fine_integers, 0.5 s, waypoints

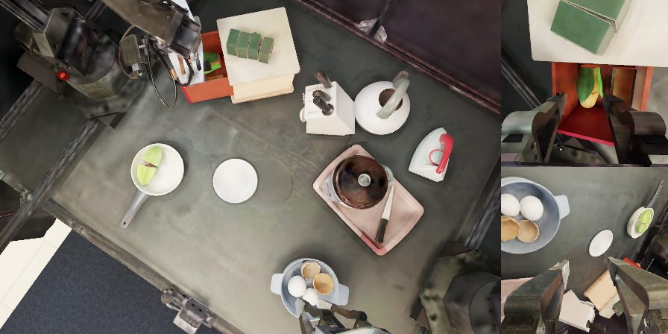R -161 -151 186, 0 57 -82, -27 79 55, 41. L 138 279 98, 29 13 -95, -67 -68 -29, 46. Camera -101 1 726, 14 9 -99, 53 -84 0
-16115,-15118,18631,-3926,28909,9117,4101,13786,27896,9833,-26683,11140,-3216,4560

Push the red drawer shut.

-16107,-15126,18619,-3939,28909,9097,4245,12833,27825,13246,-29316,11745,-2925,4610
